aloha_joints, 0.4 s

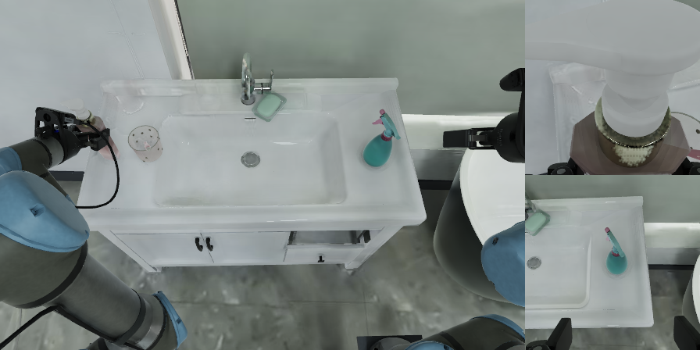R joints -73 -54 -110 -77 83 15, 378 -389 431, 51 1 -86, 0 -100 -2, 87. L joints -51 -104 -130 -2 51 42, 607 436 152, 75 -22 -62, -28 -96 0, 68. Camera 36 0 972, 46 -2 -89, -2 -100 1
[-0.882, -1.810, -2.261, -0.028, 0.891, 0.737, 0.78, -1.272, -0.939, -1.924, -1.347, 1.451, 0.266, 0.99]

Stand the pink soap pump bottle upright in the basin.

[-0.968, -1.624, -2.206, -0.210, 0.942, 0.650, 0.32, -1.272, -0.939, -1.924, -1.347, 1.451, 0.266, 1.00]
